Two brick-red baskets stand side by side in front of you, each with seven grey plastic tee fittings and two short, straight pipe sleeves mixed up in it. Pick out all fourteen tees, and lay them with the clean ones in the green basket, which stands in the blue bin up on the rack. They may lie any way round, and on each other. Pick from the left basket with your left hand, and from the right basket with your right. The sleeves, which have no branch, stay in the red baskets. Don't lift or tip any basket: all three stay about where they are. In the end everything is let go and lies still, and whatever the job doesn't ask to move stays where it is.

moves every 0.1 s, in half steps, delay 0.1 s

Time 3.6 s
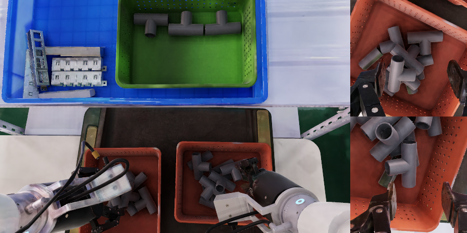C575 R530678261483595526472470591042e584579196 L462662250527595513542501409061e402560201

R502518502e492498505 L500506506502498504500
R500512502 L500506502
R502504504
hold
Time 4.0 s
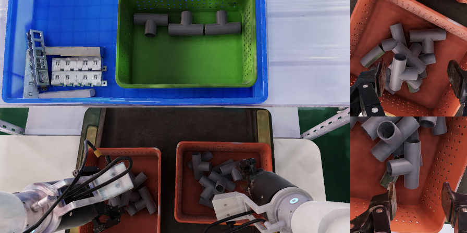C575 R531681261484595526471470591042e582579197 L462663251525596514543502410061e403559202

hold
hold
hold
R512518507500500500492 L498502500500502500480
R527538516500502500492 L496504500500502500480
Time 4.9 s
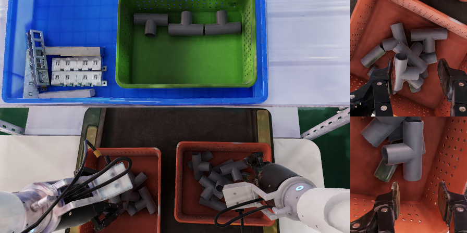C575 R537691266485595526472470591035e581583196 L461663251525596514542502409042e403559202

R501560518 L492504499
R497560512 L494502502502500498500
R491550511 L494504500502502496500
R487538509 L492504499
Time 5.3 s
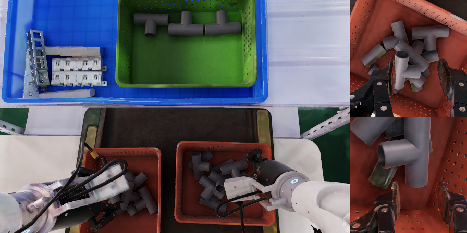C575 R538703269485595527473470592035e575588196 L459664251526596514540502408042e401560201

R490530503 L492504499
R496516502500502500465 L492504501502502496500
R496506498500502500465 L492506501
R500502498500500500478 L488506499
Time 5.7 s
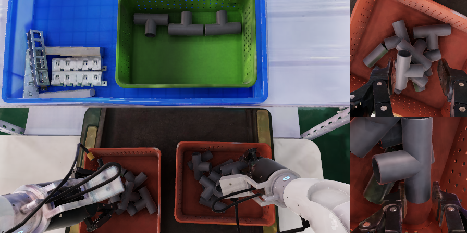C575 R537707271485595527474470592021e570590197 L458666251528595514539503408042e399561199

R500504498498500500481 L492506499502502498500
R502504498498500500481 L492506501502502496500
R500502496500500500481 L488506499502502496500
R502482494 L488506499502502496500
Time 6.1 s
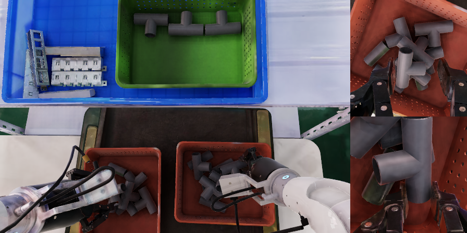C575 R537707271485595527474470592020e570589197 L456667251529595515537503407042e397563197

R505464492 L488508499
R506442496500504500490 L488508499502502496500
R504430498502506502490e544458503 L488506499
R506448500e534466505 L490504499
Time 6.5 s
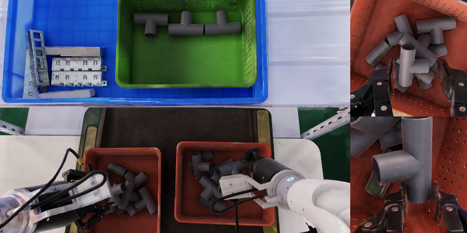C575 R536701270484595527476470592020e574587197 L454669251531594516535504406042e394564195

R502450500502504502490 L496502500502502498500
R494440500502510504490 L494502502
R493428510504510504490 L492506497502502496500
R497428512504510506490 L492506499
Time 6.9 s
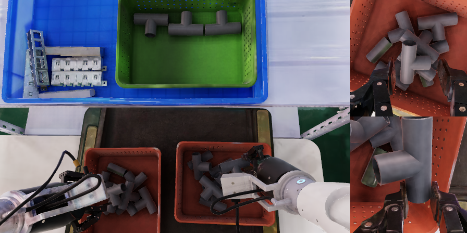C575 R535689270483594529482468593020e581580197 L452670250532593516534505406042e393565193

R495428510504510506490 L488506499502500496500
R491428509504510506490 L490504499
R494458506502506504490 L494504500
R496458506502508504490 L498504500502502498500
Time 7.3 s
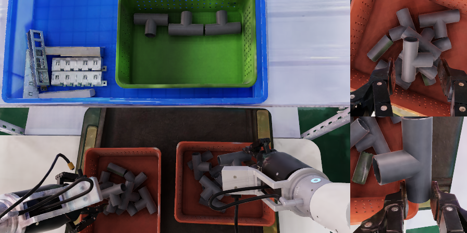C575 R533673272481592533490465593020e585574198 L449671250534593517533506406042e391566190

R494444506502512506490 L496504502
R487424515503510508490 L490506499502500498500
R495456508502506504490 L496502500
R496458506502508504490 L496504500502500498500
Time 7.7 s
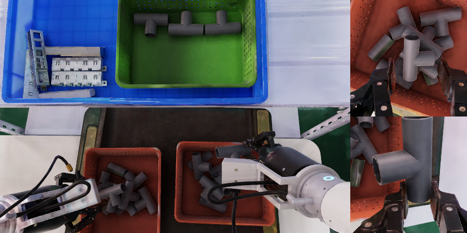C575 R531662274480591536498463593020e586569198 L448673250535592518532507406042e390567189

R494444506502510506490 L496504502502502498500
R487424515505512508490 L492508499502502498500
R493456508504508506490 L496504502
R493460508502506506490 L496504500
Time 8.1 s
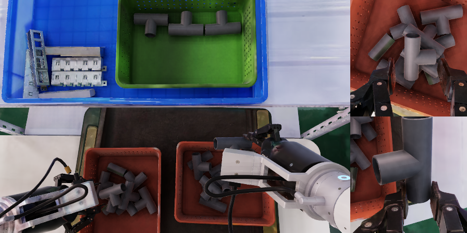C575 R529652276478590539507462592020e587565199 L448674250536591519531508405042e389568188

R493444510501510508490 L496504502502500498500
R487426519505514510490 L494506502502502496500
R484430523507514511490 L494508500
R486434527507514511490 L496508502
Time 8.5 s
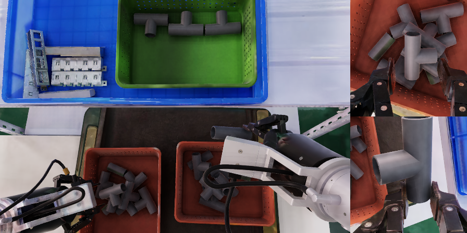C575 R527639279476587543517460590020e587560200 L447675249537591520530508405042e388569186

R486434531507514511490 L500506502
R485444543509516513490 L502506502502500498500
R484454555511516513490e496486504 L504508502
R486460557511516513490e494490504 L502508502
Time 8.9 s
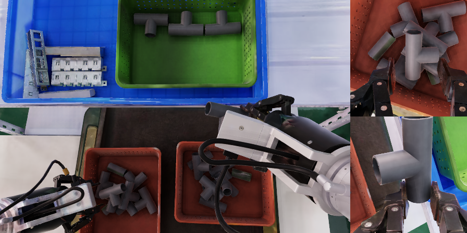C575 R523627286473582550531458585020e586557200 L446677250537591520530509405042e388570186

R485468563513516515490 L502506502
R485480567513516515490 L504506504
R485488567511516515490 L504506504
R483494567511514515490 L504506502
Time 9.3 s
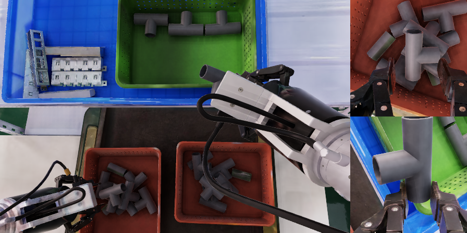C575 R520622299472575560545455577020e584558201 L446679250537591520530509405042e388571186

R487500563511512513490 L506504502
R490506551507510511490 L504504502
R491502541505508508490 L502504502
R493502534506506506490 L502504502
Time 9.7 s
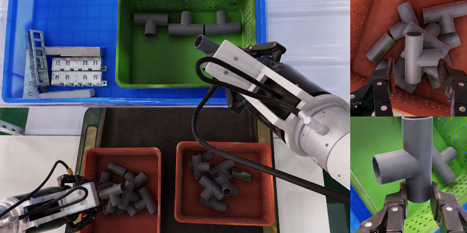C575 R517621311471568567555454570020e580562203 L447680250538590520530509405042e388571186

R496506528506504506490 L502502502
R496506522504504506490 L502502502
R497504518
R497502516502502502490 L502502502
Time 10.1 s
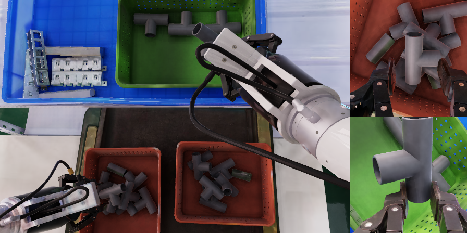C575 R516622317470565570558455567020e578565203 L447681250538590520530509405042e389572186

R497504514502502504490
R497504514504504504490e500498500
R499504514e500496502 L500502502
R499500510
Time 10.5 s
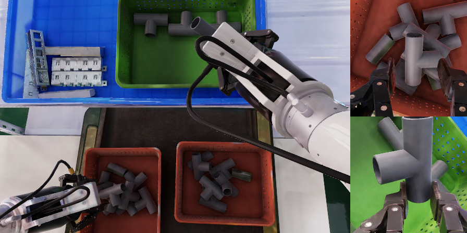C575 R515623319470563571561456565020e577565203 L447681250538590520530509405042e389572186

R500496504
R498498500
hold
hold
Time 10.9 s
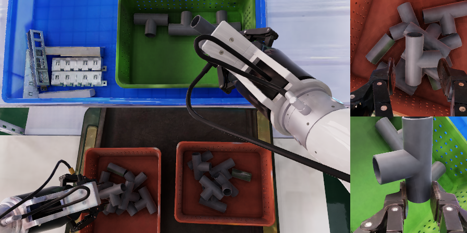C575 R515623320470563572561455565020e577565204 L447681250538590520530509405042e389572186

hold
R496506524504504506490 L510520505502502500500
R495512546507508511490 L517540509
R492524554507508513490 L524556506
R490526555509508513490 L524560506
R491530543507506511490 L522554504
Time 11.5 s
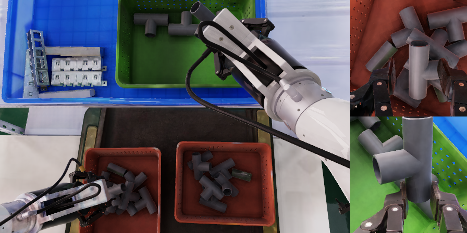C575 R514625330469557576567456560020e572569204 L450689253538590521529510405042e392576188

R490534531504502506490 L520546503
R492528521 L514536503
R491524511 L512528501
R492514503500502502522 L506514500500500498460
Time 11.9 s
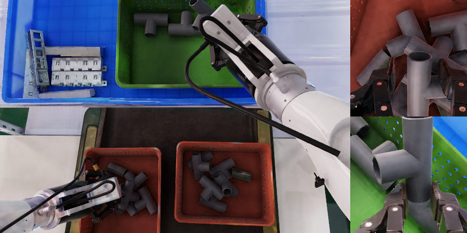C575 R513631336469553579570457557020e566573205 L454697254538590521529510405042e397581191

R496508500500502500522 L504504500500500498460
R498502500500498498518 L500500500500498500472
R498504498500498500505 L500500500500498500478
L498500498500500500478
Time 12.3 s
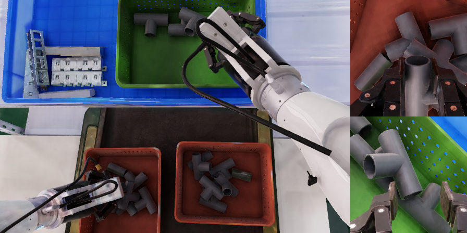C575 R512632336469553579570457557040e565574205 L455698254538590521529510405023e398582191

L496502498498500500478
hold
hold
hold
